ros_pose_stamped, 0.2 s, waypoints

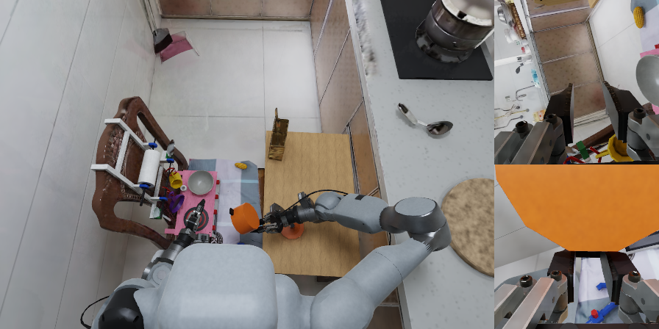R 290 -47 244, -23 88 -42, 90 3 -43, 24. L 355 140 315, 93 -25 -29, -24 19 -95, 25. Camera 28 -34 1420, 41 2 -91, 5 -100 1
right_pose: {position: {x: 0.2898, y: -0.0470, z: 0.2443}, orientation: {x: -0.663, y: -0.521, z: -0.216, w: 0.493}}
right_gripper: {position: 0.0238}
left_pose: {position: {x: 0.3548, y: 0.1404, z: 0.3150}, orientation: {x: -0.448, y: 0.666, z: -0.450, w: 0.392}}
left_gripper: {position: 0.0248}

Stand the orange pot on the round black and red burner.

right_pose: {position: {x: 0.3026, y: -0.0214, z: 0.2547}, orientation: {x: -0.642, y: -0.495, z: -0.233, w: 0.537}}
right_gripper: {position: 0.0000}
left_pose: {position: {x: 0.3437, y: 0.1340, z: 0.3308}, orientation: {x: -0.438, y: 0.639, z: -0.501, w: 0.386}}
left_gripper: {position: 0.0252}
